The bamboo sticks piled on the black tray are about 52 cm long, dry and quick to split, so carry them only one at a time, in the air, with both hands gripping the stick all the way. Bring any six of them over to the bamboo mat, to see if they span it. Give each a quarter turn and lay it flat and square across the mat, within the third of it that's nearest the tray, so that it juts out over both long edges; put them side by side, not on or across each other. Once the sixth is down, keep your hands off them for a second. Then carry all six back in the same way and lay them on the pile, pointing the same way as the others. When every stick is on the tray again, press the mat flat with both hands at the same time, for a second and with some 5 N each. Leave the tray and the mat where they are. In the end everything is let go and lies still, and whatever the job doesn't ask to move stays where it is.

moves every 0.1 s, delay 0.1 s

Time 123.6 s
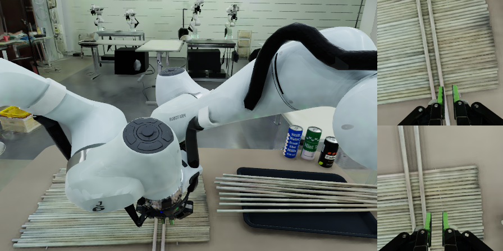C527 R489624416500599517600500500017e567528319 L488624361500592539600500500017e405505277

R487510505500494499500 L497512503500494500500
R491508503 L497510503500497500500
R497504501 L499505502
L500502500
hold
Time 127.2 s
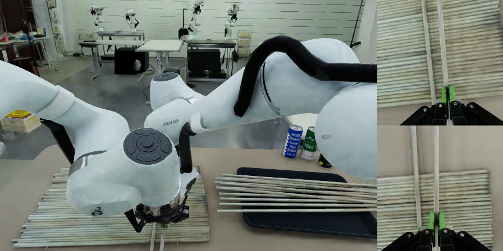C527 R491625416502599517600499494006e567528318 L488625360502592539600500494006e405505279

R552493484500519500494 L514488491500519499494
R558495483500522500494 L515490493500522500494
R560498482501523501494 L517495496500523499494
R559499482501522501494 L519496499499522499494
R560501482501522500494 L521499504499522499494
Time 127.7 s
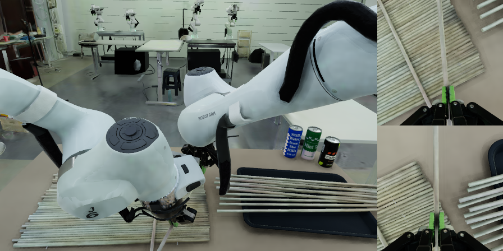C527 R521621408508599515590500455006e579515306 L496621358517592536590501456006e404504277

R560501483500522500494 L523500507499522500494
R560501483500522500494 L526501511499523500494
R560501482500522500494 L528501513499523500494
R559500482501522500494 L530501516499523499494
R559500482501522500494 L533501518499522499494
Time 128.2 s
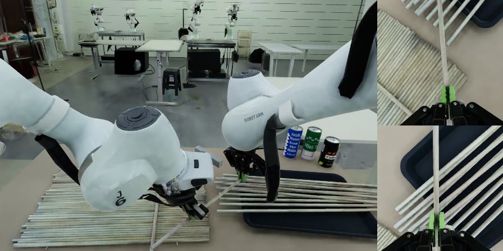C527 R554622399514599510563499422006e590508294 L510621364530592526563501422006e410507287

R560500483501522500494 L537500521499522500494
R560501483500522500494 L540500522499523500494
R560500483500522500494 L544500524499523500494
R560500482500522499494 L547501525498523500494
R560501482500523499494 L552502526498523500494
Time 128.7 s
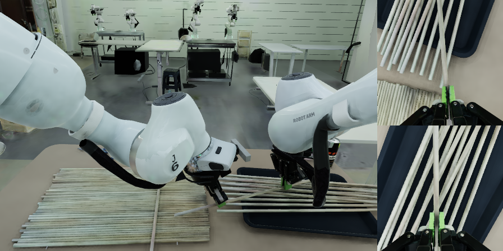C527 R585622390516599504525499403006e599505284 L531621376538592511525502403006e423515301

R560503482500523499494 L555503527498523500494
R550506486501519500494 L550505523499519500494
R542507489501515500494 L543506519499516501494
R528508492501511500494 L531508513499511501494
R521509494500508500494 L524509510499508500494
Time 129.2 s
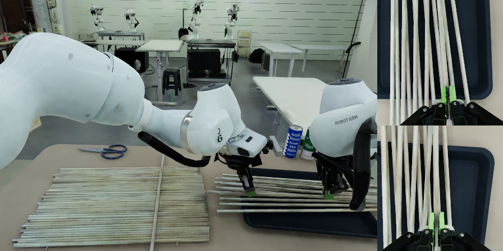C527 R611625383517599498490500400006e604505279 L555625388539592497491500400006e437531318

R511510497500504500494 L514509506500505500494
R506510499500502500494 L509508503
R501508500 L504505501
R500506499 L503504500
R499503500501500500514 L502502500500501499514
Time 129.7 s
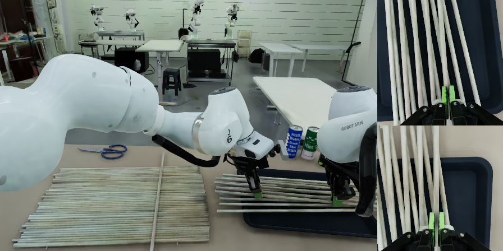C527 R614628382517598497487500401006e604505280 L557628390538592496488500401006e441537322

R500502500501500500511 L502501500500501499511
R499501500500500500511 L502499499499500499511
L501499500
hold
hold
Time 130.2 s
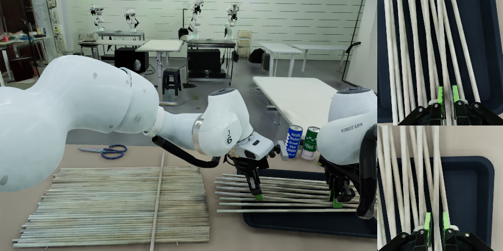C527 R614629383517599498487500401018e604505280 L558628390539592495487500401017e441537322

hold
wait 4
R500494500 L500493500
R500487500 L500486500
R493482501500498500500 L492482496500498501500
R486483502500495500500 L483483493500495501500
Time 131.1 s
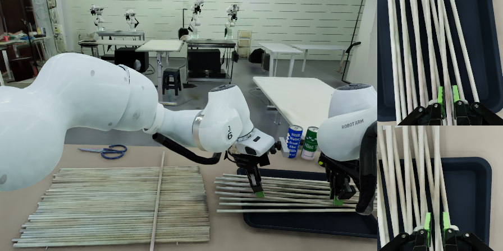C527 R613624383517598498488500401018e604505280 L558624389539592495488499401017e438534320

R472488506500490500500 L468489486501490501500
R463492509500486500500 L459492482501485500500
R449495513500482501500 L448496474501481500500
R442498516500479501500 L443497471501478500500
R438500519500478500500 L442500470501477500500
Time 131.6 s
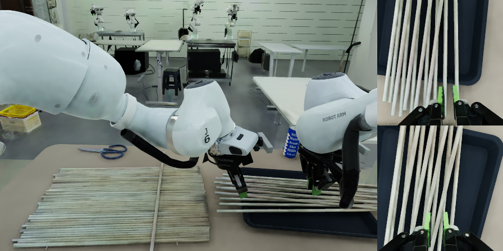C527 R587620389517598504522500403018e600505282 L533619378538592508522499402017e425517304

R439501518500478500500 L446500470501477500500
R440500518500477500500 L452501473501477500500
R440499518500477501500 L454500475502477500500
R439500518500478500500 L459500477502477500500
R439501518500478500500 L461500478501477500500
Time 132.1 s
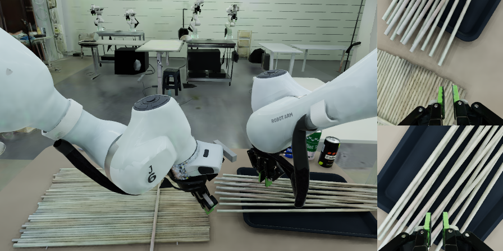C527 R557620397514598510558500419018e592507291 L511619365532592522557499418017e411507288

R439500519500478500500 L465499482501477501500
R439499519500478501500 L467499484501477501500
R439499519499478501500 L471499488501476500500
R439500518499478500500 L473500490501477500500
R439500518500477500500 L475500494501477501500
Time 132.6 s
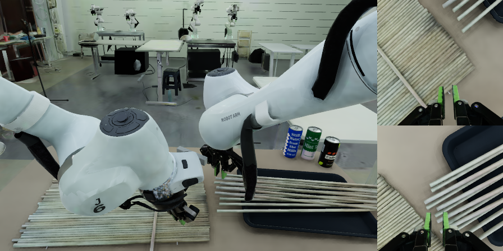C527 R520620407508599515589500454018e579515305 L494619358518592534589499454017e402504275

R438499518500477500500 L476499496501477501500
R440500518500478499500 L479500501501477500500
R439501519500478499500 L480503504501477500500
R446506517500481500500 L483508507501481501500
R455509515500484500500 L487511508501484501500
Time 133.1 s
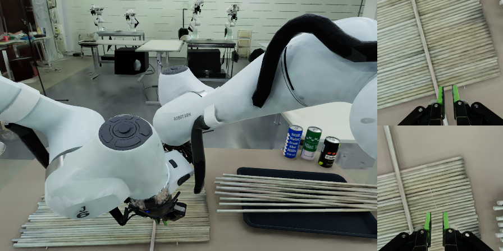C527 R488623414501598517600500493018e567527317 L484621359503592539600500493017e402504272

R469511512500488499500 L491515508500487500500
R476511509500491500500 L493517507500491500500
R486509506500494500500 L497513505501495500500
R493507505500497500500 L499510503501497500500
R497503502 L500505501
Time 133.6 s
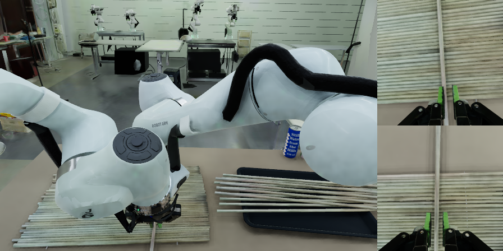C527 R479628417499599517600500505018e561535323 L482628361498592539600501505017e405505275

hold
R501498501
R502498501
R502499501
hold
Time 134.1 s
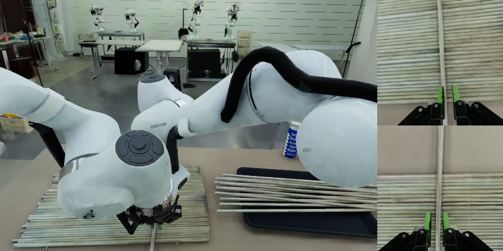C527 R479628417499599517600500505018e560536323 L482628361497592539600501505017e406505276

hold
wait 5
R500502500500502500500 L496502500500502499500
R500503500500504500500 L492504500500504499500
R500509500 L492509500500503500500
R500513501 L498512500
